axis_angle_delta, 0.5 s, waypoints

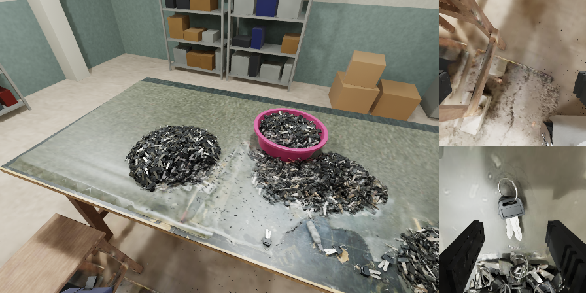R 408 -928 64, 0 0 -100, -95 30 0, 41. L 444 434 -233, 51 1 -86, 2 -100 0, 82. Base. Camera 216 0 670, 75 -1 -66, 0 -100 1

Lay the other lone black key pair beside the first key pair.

right position: 0.6 0.0 -2.7; rotation: -0.03 0.00 1.00 2.0; gripper: 4.4
left position: 0.0 0.0 0.0
